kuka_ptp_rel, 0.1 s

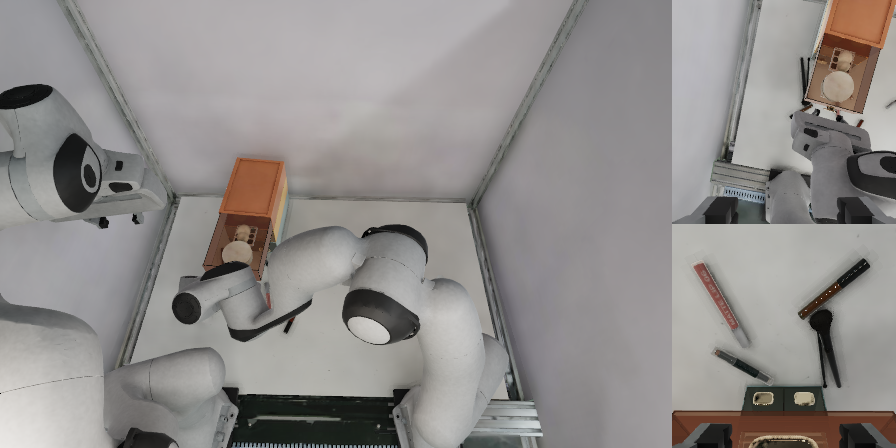R joints 49 27 21 -112 -64 129 -17, 307 250 186, 60 -6 -80, 10 100 0, 54. L joints 17 -50 -1 -127 -1 77 50, 249 367 574, 0 0 -100, 17 -98 0, 51. Camera -165 -30 1181, 56 -2 -83, 0 -100 2

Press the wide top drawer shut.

R: PTP_REL {A1 -0.70, A2 0.56, A3 -0.59, A4 0.84, A5 -0.23, A6 0.63, A7 -1.02}
R: GRIP(56.0)
L: GRIP(51.5)
